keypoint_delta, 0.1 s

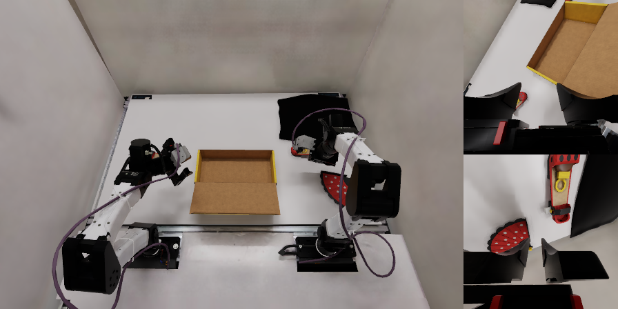R 360 857 525, 0 96 29, 24 -28 93, 24. L -188 785 485, 69 44 58, 49 32 -81, 86. Camera 946, -2 84 54, 100 2 0

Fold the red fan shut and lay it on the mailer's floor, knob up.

R503515500500502473496514467 L501494501501503496499497504
